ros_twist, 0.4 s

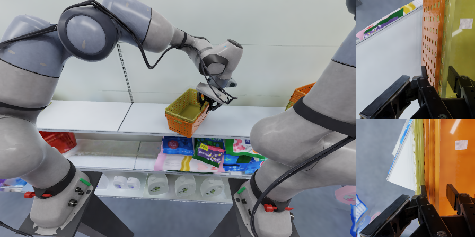R 367 -817 232, 12 10 -99, 86 48 15, 34. L 393 -184 125, 6 21 -98, 46 86 22, 34. Camera -227 -74 622, 74 4 -68, 5 -100 0

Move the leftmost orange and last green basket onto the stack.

right_twist: {linear: {x: -0.007, y: 0.001, z: 0.104}, angular: {x: 0.00, y: 0.00, z: 0.00}}
right_gripper: {position: 0.034}
left_twist: {linear: {x: -0.004, y: -0.012, z: 0.100}, angular: {x: 0.00, y: 0.00, z: 0.00}}
left_gripper: {position: 0.034}
